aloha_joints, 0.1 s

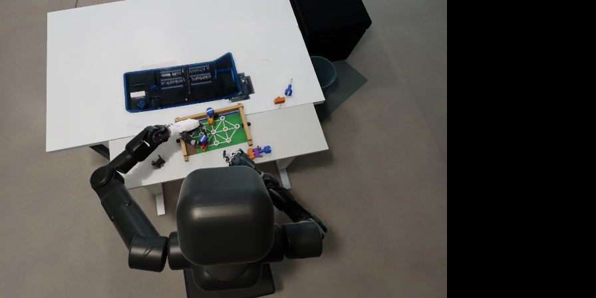R joints -4 -23 35 -14 -104 -2 -14, 362 -47 64, 66 44 -62, 10 76 64, 39, tips -33 83 168, -36 143 179, -33 94 115, -52 95 113, -70 99 108. L joints -52 43 -57 4 -13 4 -28, 421 60 104, -44 -62 -65, 82 -58 0, 30, tips 3 88 164, 5 141 177, 14 99 112, 32 102 111, 50 107 111. Camera 25 -5 1151, 31 -2 -95, -8 -100 -1
[-0.913, 0.747, -0.997, 0.078, -0.233, 0.078, -0.485, 0.35, 0.003, 0.088, 0.164, 0.005, 0.141, 0.177, 0.014, 0.099, 0.112, 0.032, 0.102, 0.111, 0.050, 0.107, 0.111, -0.072, -0.395, 0.609, -0.240, -1.820, -0.031, -0.240, 0.45, -0.033, 0.083, 0.168, -0.036, 0.143, 0.179, -0.033, 0.094, 0.115, -0.052, 0.095, 0.113, -0.070, 0.099, 0.108]

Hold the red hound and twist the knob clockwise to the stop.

[-0.913, 0.748, -1.000, 0.078, -0.234, 0.082, -0.490, 0.00, 0.003, 0.088, 0.165, 0.005, 0.141, 0.177, 0.014, 0.099, 0.112, 0.032, 0.102, 0.111, 0.050, 0.107, 0.111, -0.078, -0.227, 0.708, -0.173, -2.150, 0.093, -0.186, 0.41, -0.033, 0.082, 0.169, -0.036, 0.143, 0.179, -0.033, 0.094, 0.115, -0.052, 0.095, 0.113, -0.070, 0.099, 0.108]
